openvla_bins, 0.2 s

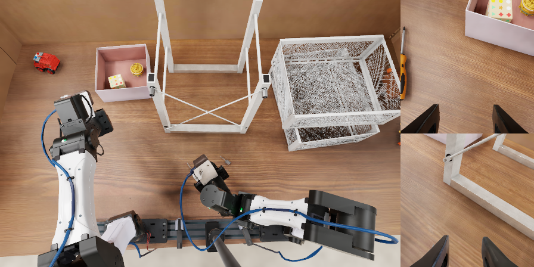R -1 91 816, -43 -63 65, 82 -57 -1, 28. L -315 -42 769, -21 -28 94, 92 -38 9, 44. Camera 893, 0 -34 -94

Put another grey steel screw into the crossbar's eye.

127 132 130 124 127 128 75 115 128 137 126 126 127 119
